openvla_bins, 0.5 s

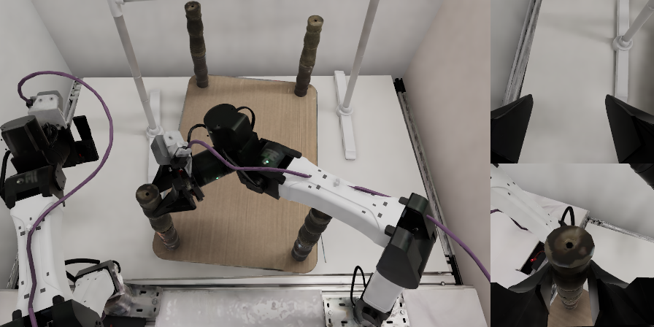R -167 70 666, -90 42 -8, -41 -80 44, 36. L -395 -43 832, -16 -48 86, 98 -16 10, 80. Camera 961, 1 -50 -87

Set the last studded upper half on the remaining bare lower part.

134 130 131 128 172 202 81 128 128 128 128 128 128 230
